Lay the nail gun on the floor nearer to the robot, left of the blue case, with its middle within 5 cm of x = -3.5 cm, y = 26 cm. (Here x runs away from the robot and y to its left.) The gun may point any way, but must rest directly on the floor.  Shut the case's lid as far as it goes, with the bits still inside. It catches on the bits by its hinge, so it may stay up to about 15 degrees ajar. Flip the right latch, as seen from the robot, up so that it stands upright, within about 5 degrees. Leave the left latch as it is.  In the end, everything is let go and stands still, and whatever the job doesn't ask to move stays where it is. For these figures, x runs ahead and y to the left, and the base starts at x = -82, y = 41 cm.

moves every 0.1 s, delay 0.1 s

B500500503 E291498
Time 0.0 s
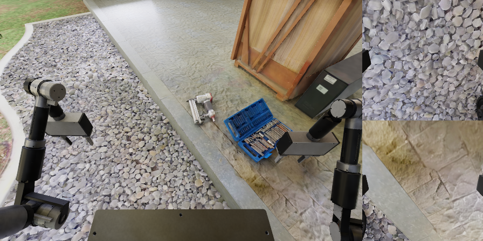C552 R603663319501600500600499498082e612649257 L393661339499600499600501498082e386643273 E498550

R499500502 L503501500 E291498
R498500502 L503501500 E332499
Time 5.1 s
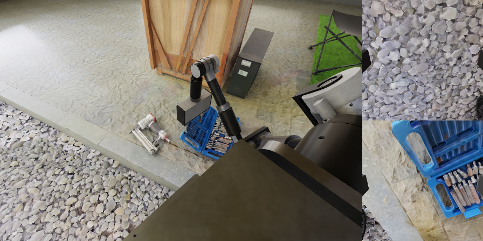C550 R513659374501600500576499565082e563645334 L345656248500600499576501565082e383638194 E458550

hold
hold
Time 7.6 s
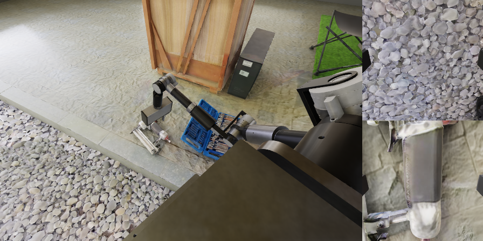C550 R466688400486598516575501566082e549638343 L345656248500600499576501565082e383638194 E458550

R498512501
R498512501
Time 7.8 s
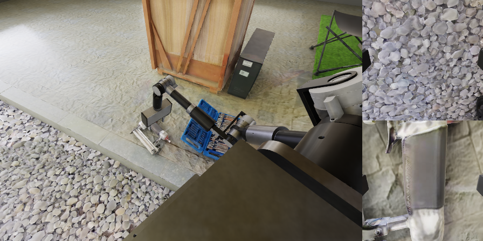C550 R465691400486598515575501566082e549639342 L345656248500600499576501565082e383638194 E458550

R498513501
R499514501
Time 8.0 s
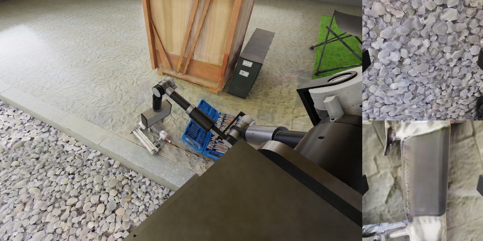C550 R465693401486598515575501566082e549639342 L345656248500600499576501565082e383638194 E458550

R499512501
R499512501
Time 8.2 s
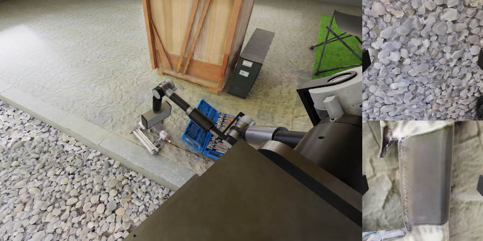C550 R464696401485598515575501566082e549639342 L345656248500600499576501565082e383638194 E458550

R498514502
R498512502
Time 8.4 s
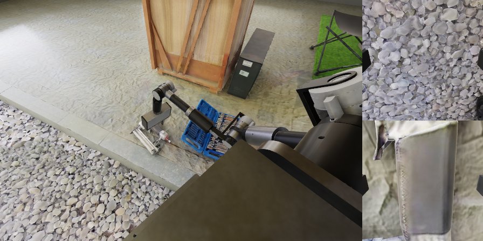C550 R464699401486598515575501566082e548639341 L345656248500600499576501565082e383638194 E458550

R499510501
R499510501
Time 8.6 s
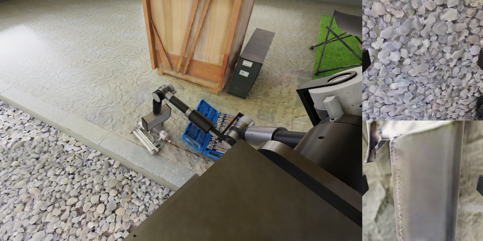C550 R464701402486598515575501566082e548639341 L345656248500600499576501565082e383638194 E458550

R500506500500499500460
R500501500500499500460
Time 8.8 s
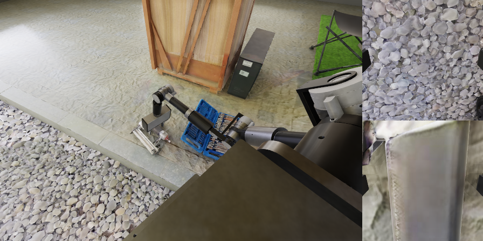C550 R464703402486598515575501566070e548639341 L345656248500600499576501565082e383638194 E458550

R500500500500500500460
R500500500500500500460
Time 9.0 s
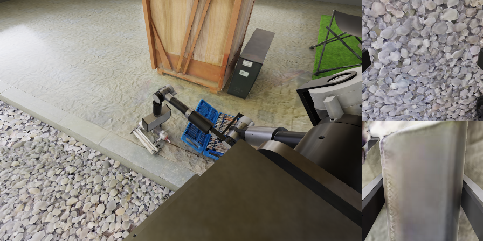C550 R464704402486598515575500566045e548639341 L345656248500600499576501565082e383638194 E458550

R500501500500500500460
R500501500500500500460
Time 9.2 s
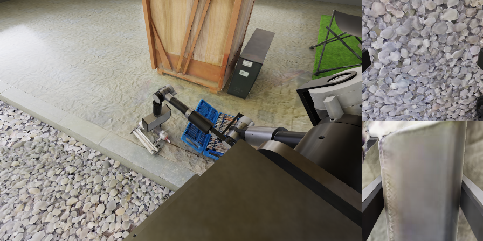C550 R464704402486598515575500566044e548639341 L345656248500600499576501565082e383638194 E458550

R500500499500500500460
R500494500
